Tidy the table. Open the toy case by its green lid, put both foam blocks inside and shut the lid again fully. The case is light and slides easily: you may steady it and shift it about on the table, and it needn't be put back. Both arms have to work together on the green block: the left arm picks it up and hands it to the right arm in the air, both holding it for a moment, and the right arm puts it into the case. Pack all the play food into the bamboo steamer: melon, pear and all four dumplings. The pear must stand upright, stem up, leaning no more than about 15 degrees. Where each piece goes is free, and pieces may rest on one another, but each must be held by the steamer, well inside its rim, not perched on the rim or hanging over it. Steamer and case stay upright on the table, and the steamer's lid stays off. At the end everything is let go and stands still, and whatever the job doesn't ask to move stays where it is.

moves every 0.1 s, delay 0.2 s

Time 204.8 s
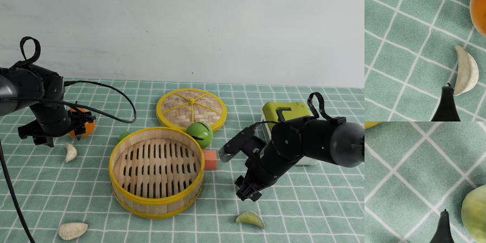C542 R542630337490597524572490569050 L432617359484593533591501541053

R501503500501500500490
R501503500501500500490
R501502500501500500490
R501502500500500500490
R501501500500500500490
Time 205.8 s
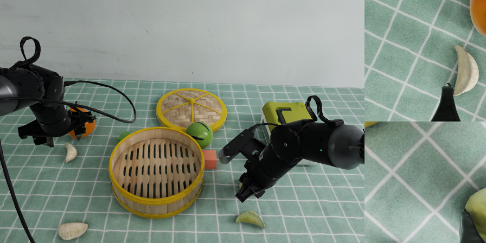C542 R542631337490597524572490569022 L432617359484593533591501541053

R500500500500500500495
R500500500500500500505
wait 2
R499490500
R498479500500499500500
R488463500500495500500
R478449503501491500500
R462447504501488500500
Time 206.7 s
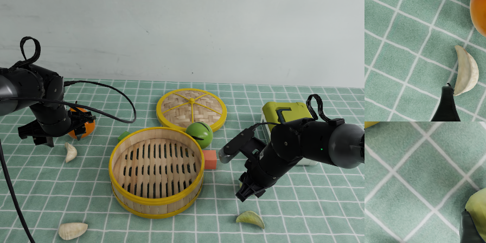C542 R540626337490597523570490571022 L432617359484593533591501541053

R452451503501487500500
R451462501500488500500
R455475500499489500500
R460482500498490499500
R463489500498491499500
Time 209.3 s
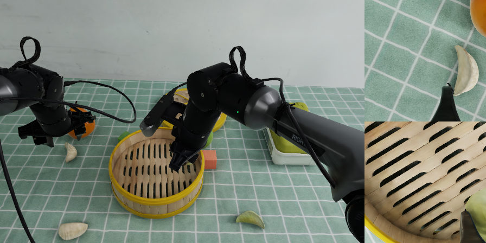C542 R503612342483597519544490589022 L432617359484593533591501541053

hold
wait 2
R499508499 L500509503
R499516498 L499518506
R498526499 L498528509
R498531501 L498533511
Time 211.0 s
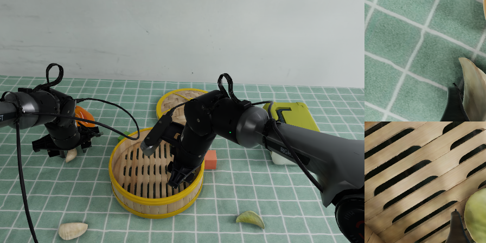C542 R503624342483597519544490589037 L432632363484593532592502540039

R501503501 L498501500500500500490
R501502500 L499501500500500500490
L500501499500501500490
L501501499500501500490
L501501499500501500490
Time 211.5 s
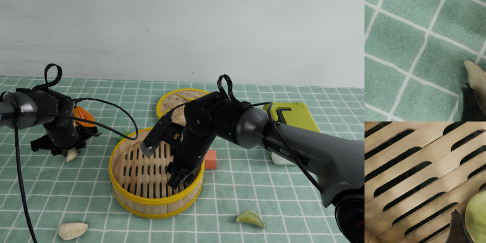C542 R502624342483597519544490589037 L431632364484593533592502540024

L501501500500500500495
L501501499500500500495
L501501499500500500495
L500501500500500500505
R501489499
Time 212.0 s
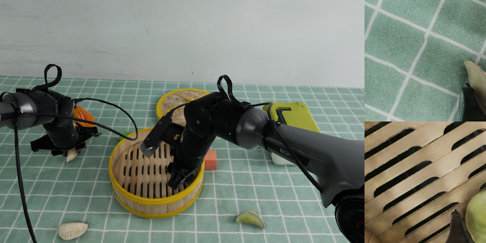C542 R502624342483597519544490589037 L431632364484593533592502540024

R502477498
R514464492498497501515 L502489499
R525452486498494502515 L503478499499501500500
R534461482497492502507 L511469497499504500500
R541477479496493501500 L519460497500506500500
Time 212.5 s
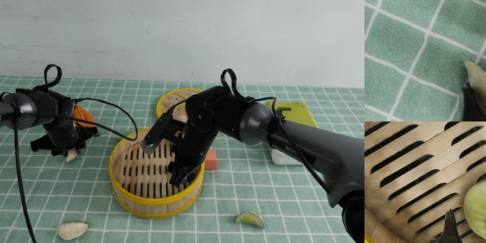C542 R506615339482597518540491591051 L431630363483593532592503539024

R542489477495493501500 L527457497501507499500
R530494483496495501500 L522466499502505498500
R528496484497495501500 L526472497501505498500
R531498482497495502500 L532475494501506499500
R537499479497494502500 L540473492501507499500
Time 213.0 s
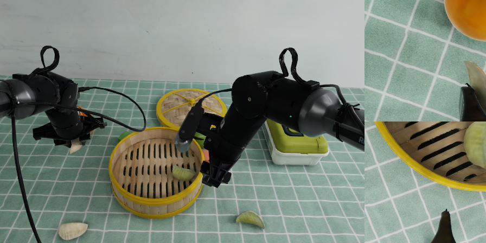C542 R519611332480597512533495594052 L438621362486593533595503532024

R527498486499496502500 L531476495501505499500
R525500487499495503500 L531478495501505499500
R528504486499495503500 L536480494501506499500
R533507483498494503500 L540479493501507499500
R524504488499496502500 L532481495501505498500
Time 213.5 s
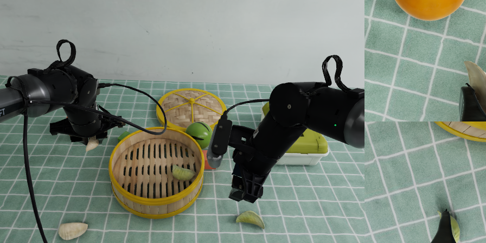C542 R532613324478597506525500597052 L452616358489594534598504522024

R516504492499497502500 L530484495502504498500
R511503494500498502500 L530487494501504499500
R510504495500498502500 L530488494501504499500
R509503496 L528488495501504499500
R507502497500499502500 L522490497501503499500
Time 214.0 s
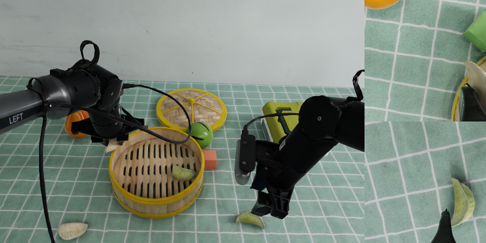C542 R540617319477597502520502598052 L467613355493594535599503512024

R504500498 L512491499
R502498499 L510494499
R500496500 L509496499500500500500
R500496501 L510497499500501500500
R500496501 L509497499
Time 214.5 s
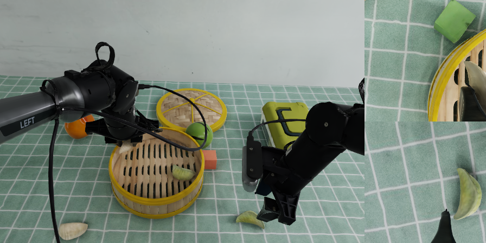C542 R542618318476597502518503598052 L472613354495593535600502509024

R500496501 L509497499501501500500
R500496500 L509497500
R500497500 L508497500501501500500
L506496501
L504495502
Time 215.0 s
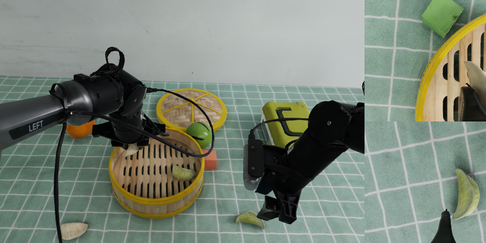C542 R542617318475597503519502598052 L475614352495594535600503507024

L502495503
L502494503
L502494503
L502494503
L501494502
L501496501
L500498500
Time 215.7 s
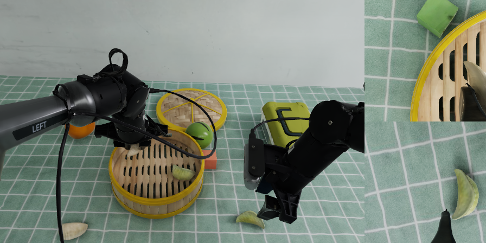C542 R542617318475597503519502598052 L476613353496593536600502506024

hold
hold
hold
hold
hold
hold
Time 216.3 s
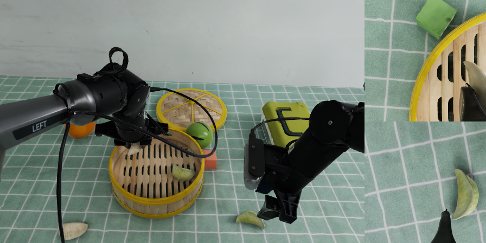C542 R542617318475597503519502598052 L476613353495593536600502507024

R498509501 L501507501
R497518502500502501500 L501516502500501499500
R496529502 L501524503
R495539501499503500500 L501532503
R495537499 L500530503
R495530499 L499524503
R495523498 L498518502
R496519497 L498515502
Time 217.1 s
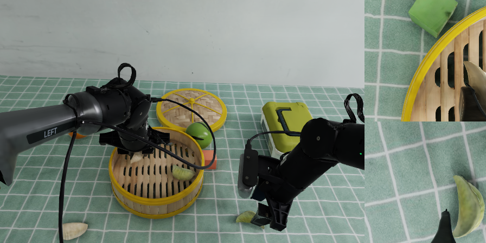C542 R541628320474596505523502597052 L477622354496593536600502505024

R497514496499499499495 L499511501500500500515
R498511496498499499495 L498509501500500500515
R499508496498499499490 L498507500500500500508
R499507496498499499490 L498506500
R499507496499499500490 L498506500
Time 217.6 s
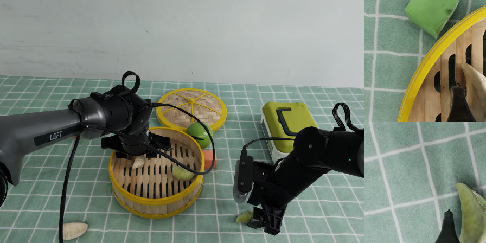C542 R540630320474596505523501597041 L477623354496593536600502505038

R499507496499499500490 L498506500
R499506497499500500490 L498505500
R500504497499500499490 L498504500
R500502499499500500490 L499502500
R500501499500500500490
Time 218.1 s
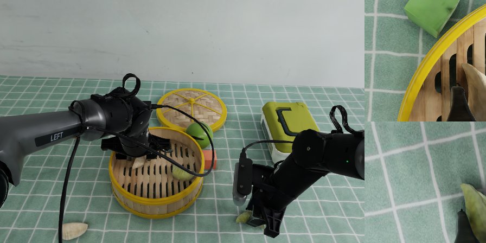C542 R540632319474596504522502597024 L477625354497593536600502505038

R501501499500500500490
R501500499500501500495
R500500500500500500495
R500501499500500500495
R501500499500500500505
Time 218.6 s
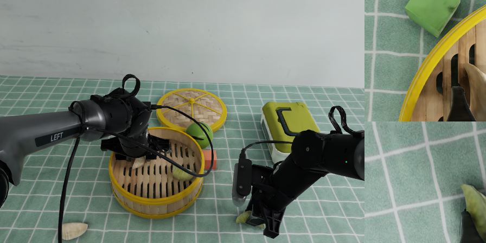C542 R540632319474596504522502597023 L477625354497593536600502505038

R501500500 L499489499
R501500500 L499478497500502500500
R499490500499502500500 L496469492500508501500
R498479500499503500500 L495461488500514501500
R493469502500510500500 L491465482500519502500
R488460505501515500500 L488474477499522502500
R481460508502520500500 L485484472498523503514
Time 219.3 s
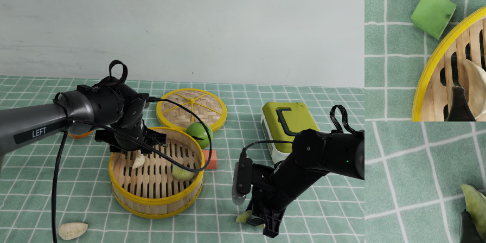C542 R539629319474596504527504596023 L475615352500593538600503493038

R477463509501522500500 L485489471498524502515
R474467510501523501500 L486491472499524502507
R472469511502523501500 L487491473500524501500
R471471511502524501500 L487492473500524501500
R470474512502524500500 L487494473501524501500
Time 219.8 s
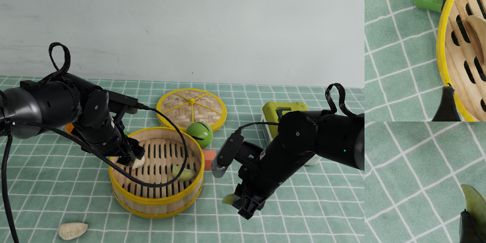C542 R528616322477597513557502582023 L466611339507594532590507458052

R469478512501524500500 L486495472501524501500
R469481512500524500500 L486496472501524501500
R468483512501524500500 L486497473500524501500
R468484512501524500500 L486498473500524501500
R468487512501524500500 L486500471500525501500
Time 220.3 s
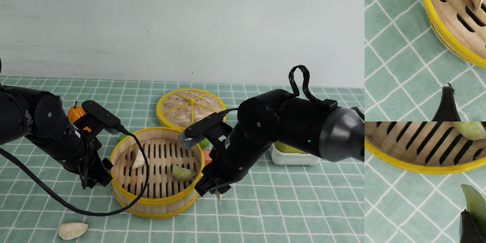C542 R516611326483597519579502562023 L459610329514595529573509433052

R468489512501524500500 L486502469499525501500
R470495511501524500500 L487503468498525501500
R473499510501523500500 L488504469498524501500
R483499508501516500500 L494502477498517500500
R489500507502513500500 L495503480499515500500
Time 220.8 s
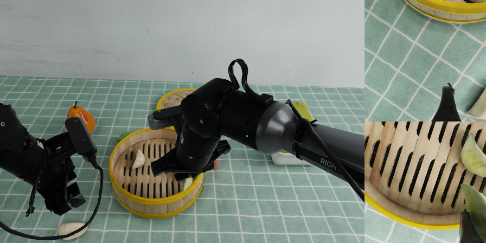C542 R501611330491597524595501531023 L450612318520595523544512411052

R491501507502511499500 L496504482498513499500
R492501507502511500500 L496505482498513499500
R493499505502509500500 L498504485498511499500
R497496504502506500500 L500503487499509499500
R499493504502503500500 L501502488499508499500
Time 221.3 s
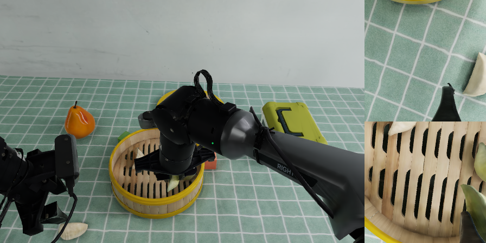C542 R498614332495597525598500518023 L446614313521596519528512405052

R500492504 L501502488499508498500
R500491504 L501503489499508498500
R500491504 L501503489498507498500
R501492504 L502502490498506498500
R501493503 L503500492498504498500
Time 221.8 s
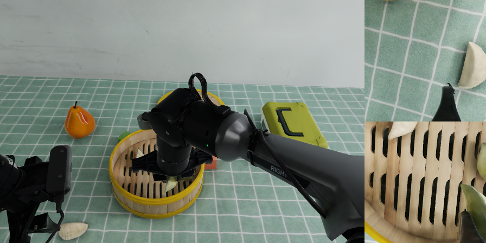C542 R497614332496597525599500516023 L445616311522596517520512403052

R500496502 L504499494498503498500
R500497501 L505499495498501498500
L505498495
L505498495
L504499496
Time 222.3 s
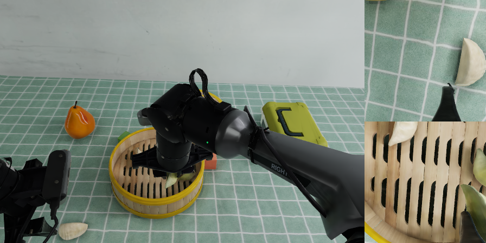C542 R497613333496596527599500516023 L444617310522596516516512402052

L503499497
L502499499
hold
hold
hold
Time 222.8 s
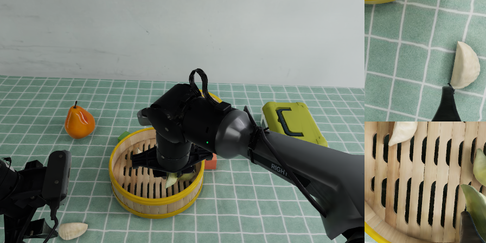C542 R497613333496596527599500516023 L445617308524596514517510402052

R500508502499500498500 L501508501505503500500
R500516503498501497500 L503517501509506501500
R499525504498501497500 L504526504511507501500
R500531504 L504529510512506501500
R500527503 L504526511509503501500
R499522503 L503523510505501501500
R499518503 L502517508
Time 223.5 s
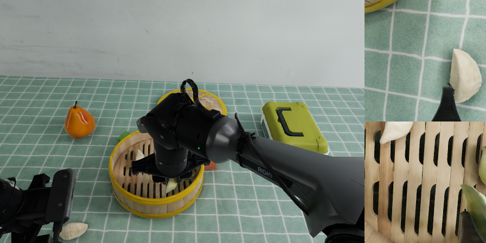C542 R497621333499597524599497515023 L447626308527594522509520402052

R499515503 L501514507
R500512502500500500516 L500510505501500501495
R500509501500500500516 L499506503501500501495
R501507501500500500509 L499504502501500501490
R501506501 L499504502501500501490
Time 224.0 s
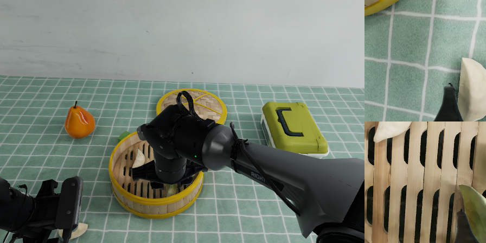C542 R497623334499597525599497515038 L448630309527594523509521403046

R501506501 L499503503501500501490
R500506501 L499503503500500501490
R500505501 L499502502500500501490
R500504501 L500501501500500501490
L500501500500500501490
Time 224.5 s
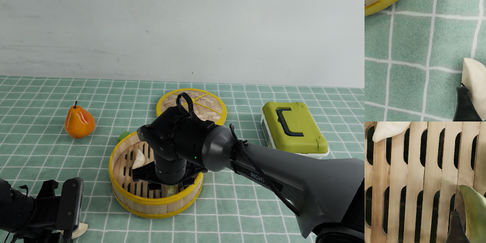C542 R497625334499597525599497515038 L448630310526593524509523403027

L500501500499500500490
L500501499499500500490
L500501499499500500490
L500501499499500500495
L500501499499500500495
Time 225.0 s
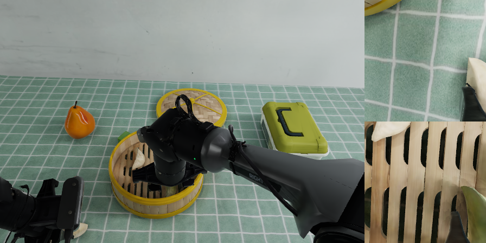C542 R497625334499597525599497515038 L448630311526593525510523403023

L500501499499500500495
L500501499499500500505
R502488500
R503476499
R512466503501503502500
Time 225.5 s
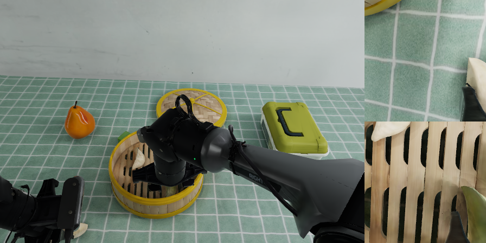C542 R497625334499597525599497515038 L448630311525593525510523403023

R520458507502506504500
R523458510503508505500
R529465511503508505540 L500493500
R533472510502509505540 L500486500
R536474512503509505540 L501479500500499500500
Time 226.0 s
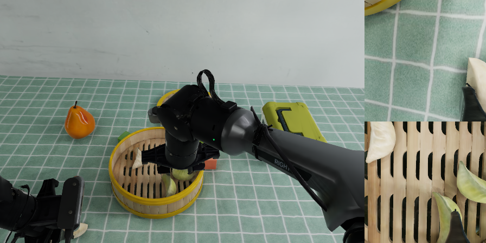C542 R505612338497596529600500507063 L448630310525594524510522403023

R525479510503507505527 L502479502
R523480511503507506514 L508472508502495500500
R526479512503507507500 L513466513502492499500
R532477515504509507500 L517459516502489499500
R525480511504507506500 L512467512502491499500
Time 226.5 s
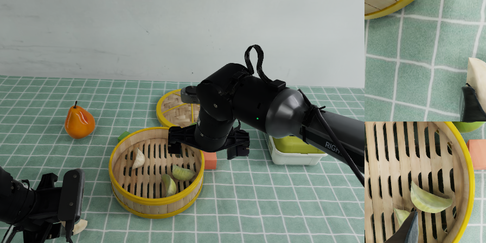C542 R517606342496595532600505497099 L450623311524594524514521403023

R524481511504506505500 L516472515502490500500
R527481512504506506500 L522474519502490500500
R532480515504507506500 L528472524502488499500
R525483512504506505500 L521478519502490499500
R525484512504506505500 L522482520501490499500
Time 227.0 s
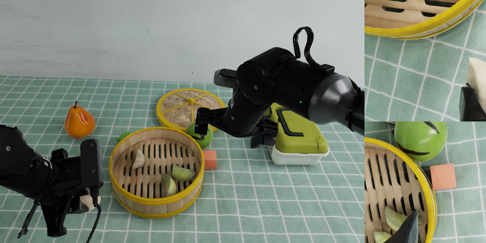C542 R530600348495593537598511486099 L459613318520594528527522406023

R527485514504506506500 L525483522501489500500
R532484516504507507500 L530482527501487500500
R525486513504505505500 L523484521502490499500
R519490509504504504500 L523486521502490499500
R515494508503503504500 L526487523502490499500
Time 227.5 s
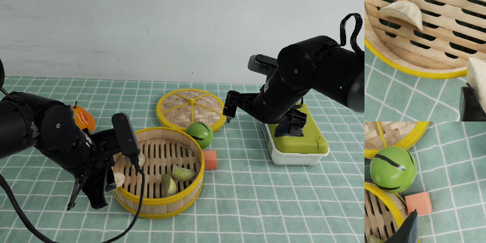C542 R543596354494591542595518476099 L470608327515594530541522411023

R514495508503503504500 L531486527501488499500
R511494507503503504500 L524487522502490499500
R505494504503501503500 L524488522502490500500
R500493501 L526490524502489500500
R498493500 L531490527502488499500
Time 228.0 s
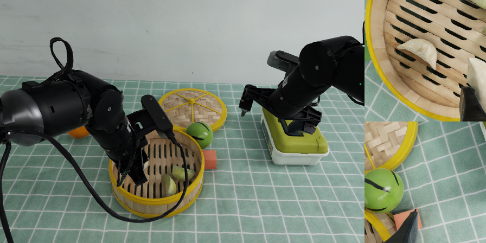C542 R549596357493590544593521471099 L482606336510594532553522418023

R498493499 L524490521502490499500
R498493499 L523493521501490499500
R498493500 L522496521501490499500
R498494500 L522497521502491499500
R499496500 L519497517502492499500
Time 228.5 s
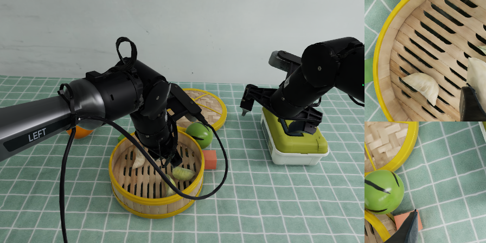C542 R549595357492589545593522472099 L493607345505594533564522426023

R500497500 L515495514502494499500
L511495512502494499500
L508496509502495499500
L505497507502496499500
L504496507502497499500
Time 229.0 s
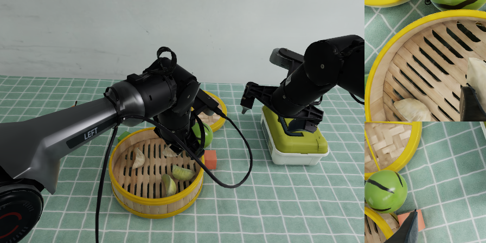C542 R548594357491589546593523473099 L500610350501594533570523433023

L504496507502497499500
L505495507502498499500
L505495506502498499500
L503493505
L501491504
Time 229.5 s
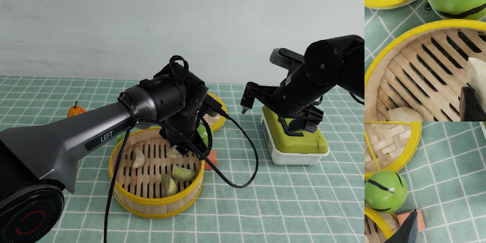C542 R548594357491589546593523473099 L502614351499594533573523435023

L500489503
L500489503
L500489502
L500490502
L500492501
